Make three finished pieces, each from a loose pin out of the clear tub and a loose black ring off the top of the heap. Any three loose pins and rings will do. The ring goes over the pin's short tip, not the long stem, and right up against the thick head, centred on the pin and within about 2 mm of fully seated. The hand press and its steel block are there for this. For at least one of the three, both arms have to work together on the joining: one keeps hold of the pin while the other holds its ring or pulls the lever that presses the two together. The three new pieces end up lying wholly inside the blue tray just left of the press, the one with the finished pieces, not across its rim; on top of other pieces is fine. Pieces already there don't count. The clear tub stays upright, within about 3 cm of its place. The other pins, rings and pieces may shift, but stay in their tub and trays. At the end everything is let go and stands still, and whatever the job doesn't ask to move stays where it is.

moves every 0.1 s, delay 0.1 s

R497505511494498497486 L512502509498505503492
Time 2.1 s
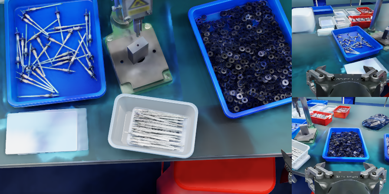C572 R580716304475558578595500530102e582676159 L412717301519559579597500477102e413668153

R494510523489496494486 L524504518495511507491
R493503524492495495491 L524500518497511506493e453497524
R492512517488493494484e608427558 L523501517497510506489e451492528
R494515521486494493486e600421583 L527506517495512507491
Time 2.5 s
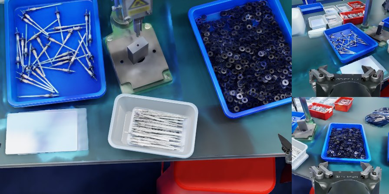C572 R578718312476568570594500533087e609667171 L419719306523564573593506465092e399668162

R494513517489493492490 L524501516497510506494
R495512519489494493484 L522502516496510506489e432459552
R495513524487495493486e535446592 L527505517494513507490e422443575
R498508523491495492491 L520506514496511507493
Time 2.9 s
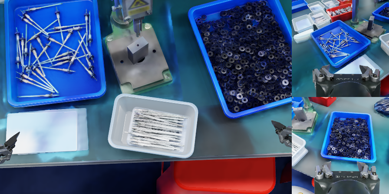C572 R575724321477583552591500541064e637638207 L431720315529572563584512448078e373656185

R499509524490495493484 L520507512496510507489
R496512528487495493486 L526506515494512508491e464450588
R502507525492496492490 L518502512496510507494e476454569
R501509523491495493484 L516504510497510508489
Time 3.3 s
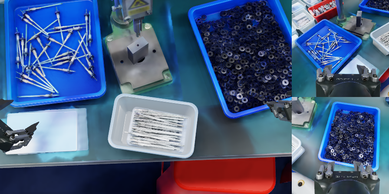C572 R573727329481590539589499546050e639619239 L440721319530578555575516436069e359639213

R496513527486495493486 L525507511494513509490
R499506526492496494491e465459562 L515502510497510507493
R498507525492496494484e458464559 L512503508497509507491
R500513526486495491486 L523506505494512508493
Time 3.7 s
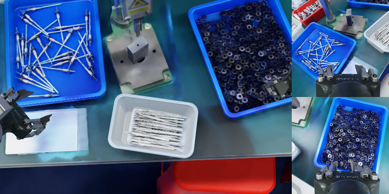C572 R570730338485596523586501552034e628605264 L448723323530584545563518424058e360616244

R500507525492497493490 L517500509498509506495e528457553
R502502513e477486519 L516503504497509506491e533461545
R502501501e483482509 L521505502494513509492
R503499501 L529503503494516509488
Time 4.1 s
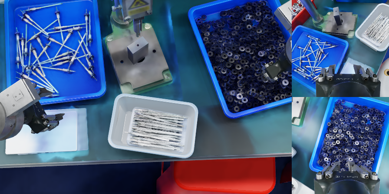C572 R570733344491599513584501554022e615598280 L456725324527590535548518414049e373599266

R502500501 L527504502494515510492e555468547
Re484485507 L527504500494515510488e562467543
Re478480509 L527502502495516510491
R504498501 L527502502495515509488
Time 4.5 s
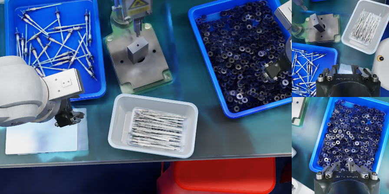C572 R570733344491599513584501554021e611594282 L468726323520596520524515404035e396587285

L528503502494515509491e565481525
Re477482509 L528503502494515509488e572480521
Re471479511 L526502505495515510491
R503499501 L525505504495515510488
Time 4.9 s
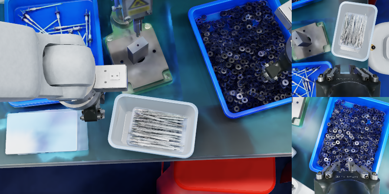C572 R570733344492599513584500555021e605589284 L481728322508600505497506400020e424581295

L527507503495515509491
Re478487508 L524512502497508505494
Re474485509 L519514503
R502499501 L512514500
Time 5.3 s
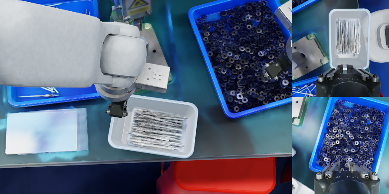C572 R570733344491599513584500554021e601586286 L490731322500600500484500401012e440583300

L511511499
L509510499
Re480490506 L506509499
Re480490507 L505507500e499510505
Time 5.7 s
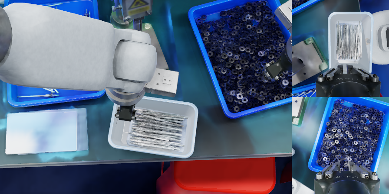C572 R570733344491599513584500554021e598585287 L493736321500600500484500401011e443587302

R502500500 L505506500e499509504
L505505500
L504505500
Re487494504 L504505500
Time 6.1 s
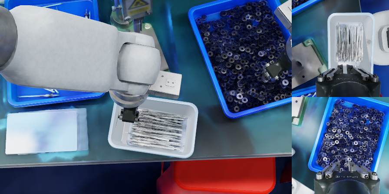C572 R570733344492599513584500554021e594583288 L495738321500600500484500401011e443590304

Re485494504 L504504500
L502502500
hold
hold
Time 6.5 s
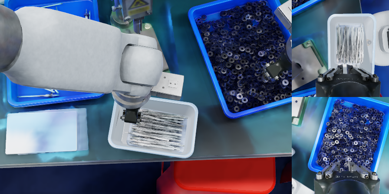C572 R570733344492599513584500554021e591582289 L496739321500600500484500401011e444591304

hold
hold
hold
hold
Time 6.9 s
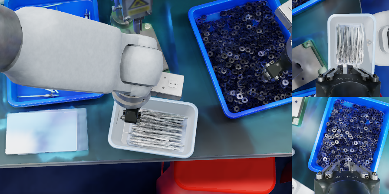C572 R570733344492599513584500554021e591582289 L496740321500600500484500401011e445592304

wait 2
R497503503503496504500 L510502489
R493506505507492507500 L520503478500501500500
R496507501505494506500 L520503476
R494508499504494506500 L518503477500502500500
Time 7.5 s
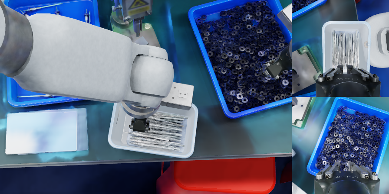C572 R569734347485597519580501560021e594583289 L501740316500600500484500401011e447593305

R493508503506493507500 L519503478
R496508502505495506500 L519503476
R499505500502498503500 L510502488
R496506503505495505500 L503501496
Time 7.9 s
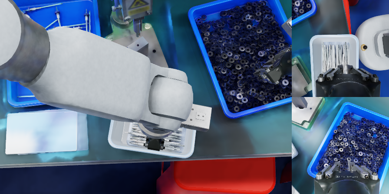C572 R566736347474594524574503567021e599588288 L508742307500600500482500402011e450596306

R492508507509491508500
R494511504507491509500
R495509504506493507500e517520498
R498507505506495505500e514518498
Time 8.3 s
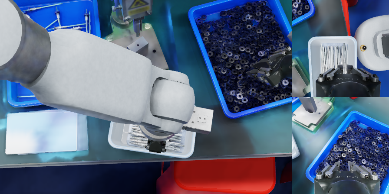C572 R562739350462587529565503576021e603593288 L508742307500600500482500402011e450597306

R497504504503497504500
R499504503502498503500
R497503505504497503500
R497505503504496504500
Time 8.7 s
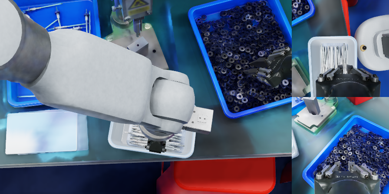C572 R561740351455583532560502580021e607597288 L508742307500600500482500402011e450597306

R497504503504496504500
R498505503504496503500
R499503502502498502500
R501502501
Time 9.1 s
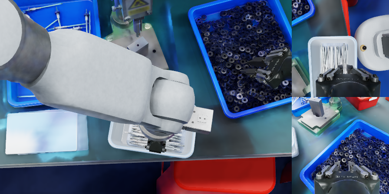C572 R559742352449579534555500583021e608601288 L508742307500600500482500402011e450597306

hold
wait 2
R498503502 L500502501
R496506503 L500504501
R496507503 L499504501
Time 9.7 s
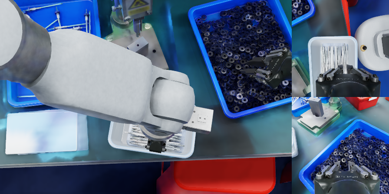C572 R559743353449579534556501583021e608603289 L508742307500600501482501402011e450598307

R497505503 L499504501
R497505504 L500504501
R497503503 L500503500
R497503503 L500503500
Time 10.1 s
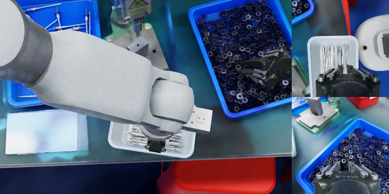C572 R557745354449579534555501583021e607605290 L508744307500600501482501402011e450599307

R497504503 L500505500
R498503502 L500504500
hold
hold
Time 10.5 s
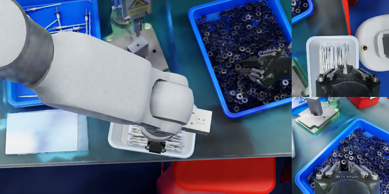C572 R557746354448579534555501583021e607605291 L508745307500600501482501402011e450600307

R500501500500500500479 L500500500500501500489
R500501500500500500479 L500500500500501500489
R500501500500500500487 L500500499499500500495
R500500499500500500487 L500500499499500500495
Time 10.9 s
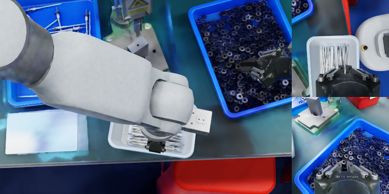C572 R557746354448579534555500583013e607606291 L508745308500600501482501402006e450600307

R500500499500500500487 L500500500500500500495
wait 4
L502485501500498497495
L504470502501497494495
L504475504501498495495
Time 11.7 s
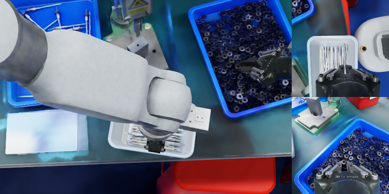C572 R557746355448579534556500583013e607606291 L508741308503600500484501401006e447598307

L507484502501496492495e489482493
L510485505501493487495e479485493
R498486497500498501490 L507484509502492487495
R495471493499497503490 L506486506502492488495
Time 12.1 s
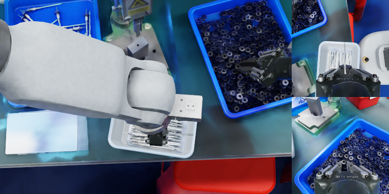C572 R556745354448579534555501584013e607605290 L512734310518598503492504400006e438592304

R496471497500498503490 L506489502501495491495
R490482487500495507490 L508487503501495490495
R483489474498490512490 L511484506502493487495e475499494
R489495481498493509490e515511491 L506489503501495491495e484497495
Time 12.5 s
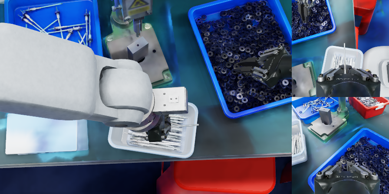C572 R552736348439574528548506588013e610601286 L516728312533594507503507400006e427592303

R490495485500494508490e514514492 L505490502501495492495
R483491479500491512490 L509486506502493488495
R489495484499493509490 L505490504501495491495
R491495485499493508490 L506490502501495491495
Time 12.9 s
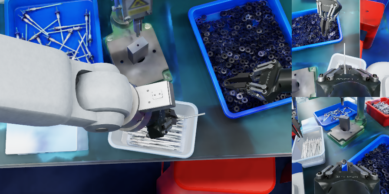C572 R546734338425564517534515593013e616607283 L519723314547587513513507401006e417594301

R484491479499490512490 L510485505502493487495
R490496484499494508490e512518493 L506490502501495491495
R490496485499494508490e514521491 L506491502501496491495
R483490478499490513490 L510485506501494488495
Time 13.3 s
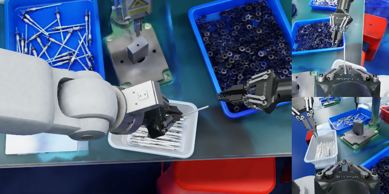C572 R540731329415553506520521596013e618613282 L522718316559579519522507403006e409597299

R489495485500493509490 L505490503500495492495
R490496486499494508490e507520495 L507489503501495491495e483515497
R484491479499490512490e508527495 L510485506502493487495e480521496
R489494486499494509490 L506491502501495491495
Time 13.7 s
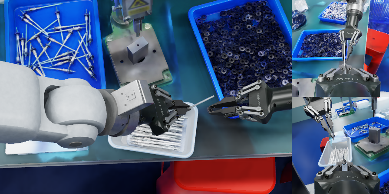C572 R534728319408539492502524597013e621621281 L525713319569568526532504405006e403603298

R487493494500497505490 L506491501501495491495
R482488495500497505490 L508487505501494489495
R480489494500497504490e503508497 L506491503500495491495
R483490498e504506495 L504494502501498496495
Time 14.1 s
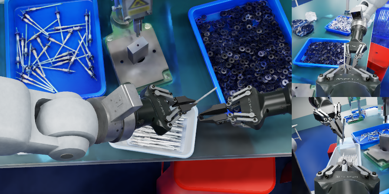C572 R529725316407534488497525597013e621624281 L527709320574559531538501408006e398608297

R486490503
R488491503
R490493502
R492494502
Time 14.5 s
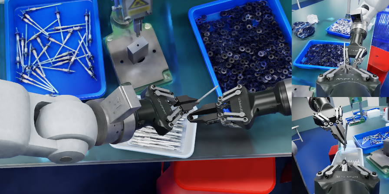C572 R524722316406533488497525597013e622625280 L528708320575557532539500408006e398609297

R493494502e502503498
R493495503e502503497
R494495503
R495496501
